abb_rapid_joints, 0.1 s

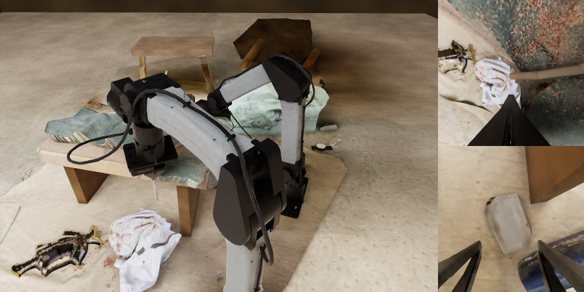R joints -11 96 59 -58 -19 -114, 268 -230 49, -1 34 -94, 98 20 6, 77. L joints -23 89 100 -83 7 21, 288 89 251, 23 -23 -95, -71 -71 0, 0. Camera -65 539 704, 32 -76 -56, -92 -38 -1
T_ROB_R: MoveAbsJ [-10.8,95.6,59.5,-58.2,-19.4,-113.8], vmax, fine, tool0;
T_ROB_R: g_MoveTo 76.9;
T_ROB_L: MoveAbsJ [-22.9,89.5,99.9,-82.8,7.2,20.7], vmax, fine, tool0;
T_ROB_L: g_MoveTo 0.0;

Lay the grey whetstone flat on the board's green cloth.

T_ROB_R: g_MoveTo 77.6;
T_ROB_L: MoveAbsJ [-22.6,89.7,99.9,-83.3,7.1,21.0], vmax, fine, tool0;
